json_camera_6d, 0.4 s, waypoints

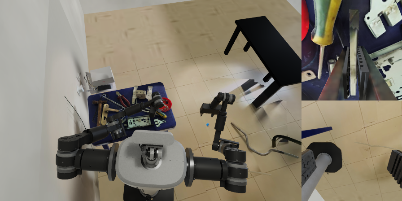R 444 114 1461, -4 50 87, 100 8 0, 80. L 26 101 1487, -3 49 87, -32 82 -47, 8. Camera 1401, 2 -49 -87
{"right": {"position": [0.444, 0.114, 1.461], "rotation": [0.066, -0.864, 0.499, 0.997, 0.078, 0.003], "gripper": 0.080}, "left": {"position": [0.026, 0.101, 1.487], "rotation": [0.946, 0.293, -0.138, -0.323, 0.819, -0.475], "gripper": 0.008}}

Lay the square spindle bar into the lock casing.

{"right": {"position": [0.446, 0.112, 1.461], "rotation": [0.066, -0.864, 0.499, 0.997, 0.078, 0.003], "gripper": 0.080}, "left": {"position": [-0.020, 0.140, 1.466], "rotation": [0.999, 0.052, -0.010, -0.050, 0.868, -0.493], "gripper": 0.000}}
